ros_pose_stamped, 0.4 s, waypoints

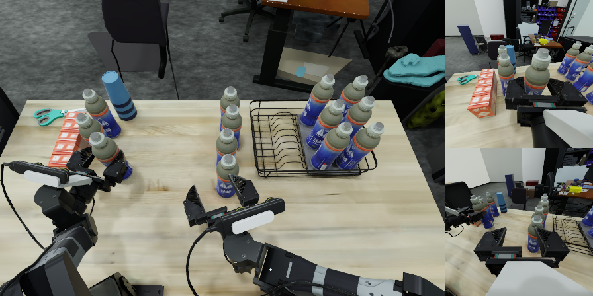R 254 7 230, 93 35 -11, 34 -94 -7, 91. L 373 313 190, 97 -24 -8, -24 -97 0, 64. Camera -2 -5 848, 50 -2 -86, -1 -100 1
right_pose: {position: {x: 0.2544, y: 0.0068, z: 0.2302}, orientation: {x: -0.739, y: -0.108, z: -0.651, w: 0.140}}
right_gripper: {position: 0.0913}
left_pose: {position: {x: 0.3729, y: 0.3134, z: 0.1896}, orientation: {x: 0.731, y: -0.087, z: 0.672, w: 0.082}}
left_gripper: {position: 0.0645}

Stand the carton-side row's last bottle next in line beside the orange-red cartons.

right_pose: {position: {x: 0.2477, y: -0.0446, z: 0.1541}, orientation: {x: -0.746, y: -0.071, z: -0.660, w: 0.055}}
right_gripper: {position: 0.0921}
left_pose: {position: {x: 0.3707, y: 0.3782, z: 0.1815}, orientation: {x: 0.728, y: 0.012, z: 0.685, w: -0.005}}
left_gripper: {position: 0.0240}
